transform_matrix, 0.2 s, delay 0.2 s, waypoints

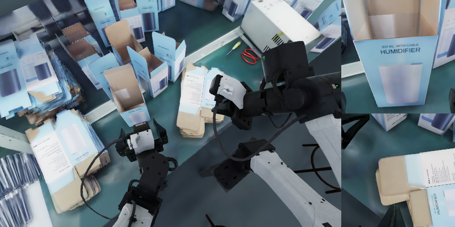R 168 -206 172, 50 37 -78, 59 -80 0, 0. L 279 -7 99, 94 -26 -24, -27 -96 -3, 98. Camera 94 5 596, 31 -22 -93, -58 -81 0
right matrix: 0.630 0.594 0.501 0.168 0.466 -0.805 0.368 -0.206 0.622 0.001 -0.783 0.172; gripper: 0.000
left matrix: 0.220 -0.274 0.936 0.279 -0.096 -0.961 -0.259 -0.007 0.971 -0.033 -0.237 0.099; gripper: 0.098

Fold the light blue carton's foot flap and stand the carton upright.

right matrix: 0.630 0.590 0.504 0.168 0.466 -0.807 0.363 -0.206 0.621 0.006 -0.784 0.172
left matrix: 0.214 -0.267 0.940 0.275 -0.061 -0.964 -0.259 -0.006 0.975 -0.002 -0.223 0.105
